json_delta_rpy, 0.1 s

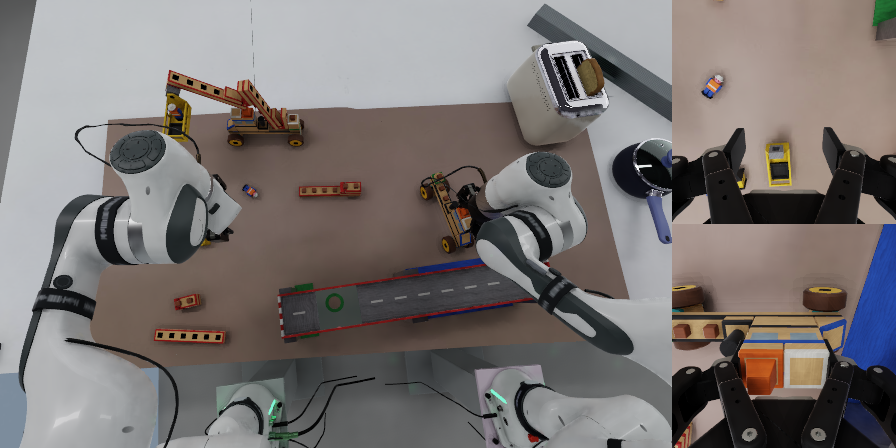R 510 -223 123, 1 -1 -100, -97 -24 -1, 64. L 517 379 226, 0 0 -100, -100 -7 0, 68. Camera 324 140 934, 23 -2 -97, -5 -100 1

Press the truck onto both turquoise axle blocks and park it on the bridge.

{"right": {"position": {"x": -3.7, "y": -1.8, "z": 0.3}, "rotation": {"roll": 0.0, "pitch": -0.2, "yaw": 0.5}, "grip": 0.27}, "left": {"grip": 0.78}}
